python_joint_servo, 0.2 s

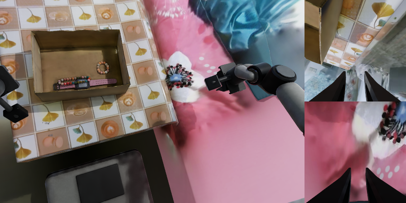R joints -58 89 -65 -90 -3 -14 -64, 349 -483 175, 0 1 -100, 100 7 0, 21. L joints -81 53 -96 -97 -48 -3 -29, 499 201 167, 58 -5 -81, -27 93 -24, 25. Camera 213 5 798, 19 -32 -93, -26 -93 27
right.servo_j([-1.005, 1.552, -1.142, -1.565, -0.045, -0.242, -1.118])
right.gripper.move(0.021)
left.servo_j([-1.410, 0.932, -1.672, -1.693, -0.841, -0.045, -0.508])
left.gripper.move(0.025)

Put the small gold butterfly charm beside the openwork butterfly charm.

left.servo_j([-1.407, 0.934, -1.675, -1.696, -0.831, -0.042, -0.518])
